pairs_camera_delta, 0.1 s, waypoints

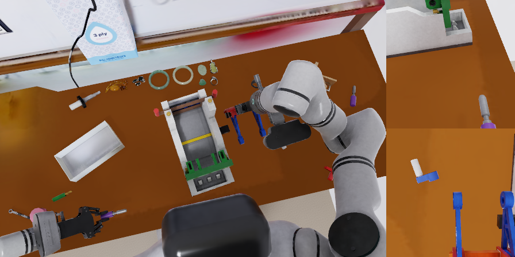R 147 -60 823, -7 0 100, -94 32 -7, 20. L -263 258 880, 70 -8 71, 24 96 -12, 16. Camera 975, 0 -25 -97

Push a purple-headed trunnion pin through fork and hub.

R: position x=-60 y=+45 z=-64 rotation rx=+0.5 ry=-1.7 rz=-1.2 grip=-20 | L: position x=+70 y=-63 z=-4 rotation rx=+10.5 ry=+6.2 rz=+2.8 grip=-16
